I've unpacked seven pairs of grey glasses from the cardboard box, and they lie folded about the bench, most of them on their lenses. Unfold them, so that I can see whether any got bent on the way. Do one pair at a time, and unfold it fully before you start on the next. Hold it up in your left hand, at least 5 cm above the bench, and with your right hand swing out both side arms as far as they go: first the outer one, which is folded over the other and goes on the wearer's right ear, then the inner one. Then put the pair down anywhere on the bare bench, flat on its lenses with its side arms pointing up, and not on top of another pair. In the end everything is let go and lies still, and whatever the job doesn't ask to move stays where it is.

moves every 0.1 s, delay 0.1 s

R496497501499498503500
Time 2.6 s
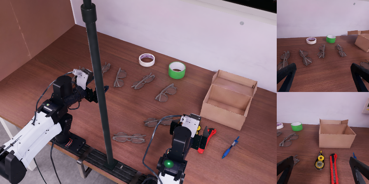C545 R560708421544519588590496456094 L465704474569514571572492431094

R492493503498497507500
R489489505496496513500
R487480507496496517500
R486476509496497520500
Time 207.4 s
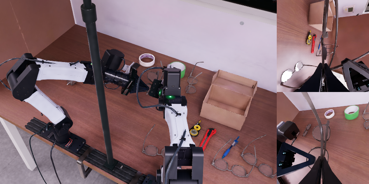C545 R525687453481544588591541499004 L517697456590542496542409498004

R514479496518510494500 L510500498476490507497
R514479496518510493497 L510499498476490507497
R513481497516509494497 L510500497478492506497
R513483497514509495497 L509501496479493505497
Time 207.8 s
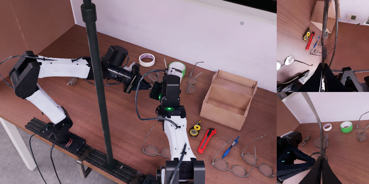C545 R528683452490528595593537499004 L520694456589545495545413519004

R510485498512507495497 L507503496481494505497
R508484498510505495497 L506502496481494505497
R506489499506504497521 L504499497485495503497
R505494501503503498521 L502497498489496501497
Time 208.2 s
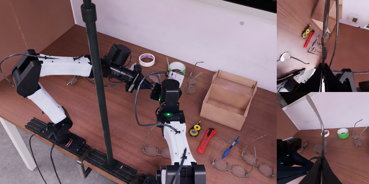C545 R530681452495521598593536497010 L521693455588547494546416530004

R504495501502502498514 L501499499493497501497
R503495501502501498500 L500500499496499501497
R503492496503501498500 L502504498496500502497
R503489491504501497500 L503507498496501503497
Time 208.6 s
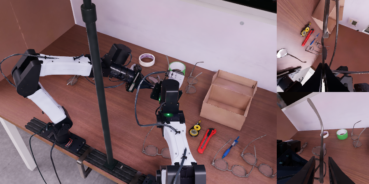C545 R530681452496521598593536496023 L521693455588546494545418535004

R502480483505500500500 L500509500497502502497
R502472476506498502500 L497510502499502501497
R499465485504494508500 L493508506503504497497
R495457495503490514500 L489507509506505494497
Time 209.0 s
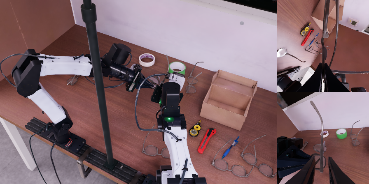C545 R531679445495521598593537497023 L522692457590544494543416534004

R496452505502488518500 L485512507508507494497
R496456508501486520500 L484514504509509494497
R503469509497487520511 L485518500510511493497
R509477508494488519511 L485523496510513493497
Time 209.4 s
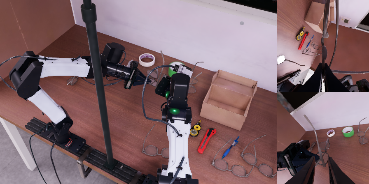C545 R533671448483525595585553501029 L518692462594534495534409523004

R510486505492488519505 L487523490511515492497
R508490503493487519500 L490520485512516492497
R500494499494486520500 L495512480513516491497
R494493497496485520500 L499506478514516491497
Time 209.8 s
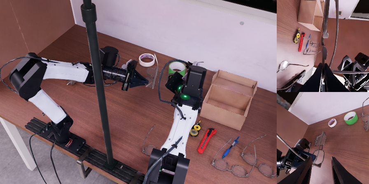C545 R538677450471536588571570495034 L516692460597522488523403505004

R489490496498485521500 L501501477514516491497
R488488497499485521500 L502498475515516491497
R484484502500487518500 L502502478512513493497
R481482506502488515500 L501507482509510496497
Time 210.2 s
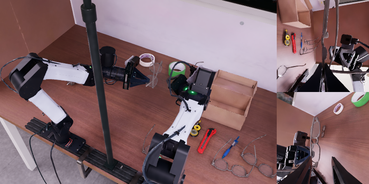C545 R535681450452536580554584495034 L518684455597509479506401484004

R482480508503490511500 L500511486506507499497
R486480506504493507500 L500516490503505502497
R490483507504496503500 L499517492501504503497
R494483508505498501500 L499518493500504503497
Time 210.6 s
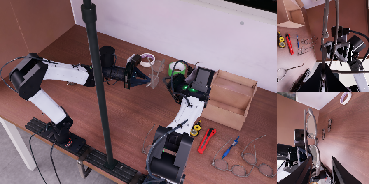C545 R531681451445532577546589496034 L518682453597507477502403478004

R495487509504499500500 L499518494499503503497
R498489509503500499500 L499518494499503504497
R500490507503501499500 L500517495499502504497
R502489506504501498500 L500514496499502503497
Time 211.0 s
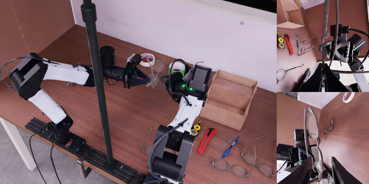C545 R529681453443532576545589496034 L518682453597506476501403476004

R502487505504501498500 L500512497499502503497
R502488504504500498500 L500512497499502503497
R502488504504500498500 L500512497499502503497
R502488504504500498500 L500512496499502503497
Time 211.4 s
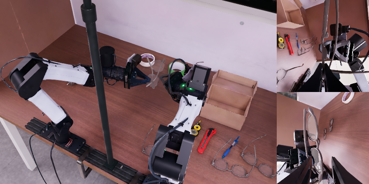C545 R529681453444532576545589495034 L518682453597506476500403476004

R502487503504500498500 L500512496499502503497
R502487503504500498500 L500512497499502503497
R502487503505500498500 L500512497499501503497
R502487503505500498500 L500512497499501503497
R502487503504500498500 L500512497498501503497
R502487503504500498500 L500512497498501503497
R502487503504500498500 L500512497498501503497
R501487503504500498500 L500512498498501503497
R501487503505500498500 L500512498498501503497
R502487503504500498500 L500511498498501503497
R502487503504500498500 L500511498499501503497
R502487503505500498500 L500510498499501503497
R502487503505500498500 L500510497499501503497
R502487503504500498500 L500509498
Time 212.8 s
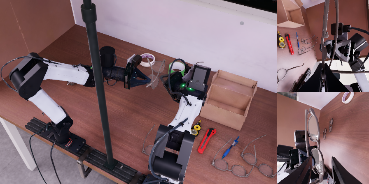C545 R529681453444532576545589495034 L518683453597507476501403477004

R502487503504500498500 L500508498
R502487503504500498500 L500508498
R501487503504500498500 L500508498
R502487503505500498500 L500508498
R501487503505500498500 L500508499
R501487503504500498500 L500508499
R502488503504500499500 L499506499
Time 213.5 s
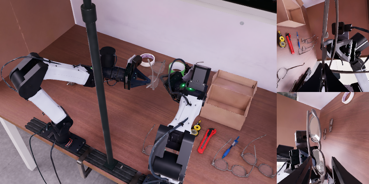C545 R529681453444532576545589495034 L518683452597508475502403477004

R502487503504500499500 L499506499
R501488503504500499500 L499505499
R502487503504500498500 L499505499
R502488503505500498500 L499505499
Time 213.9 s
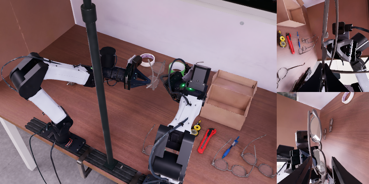C545 R529681453444532576545589495034 L518684452597508475502403477004

R502487503505500498500 L499505499
R502488503505500498500 L499505499
R501488502504500498500 L499505499
R501488502504500498500 L499505499
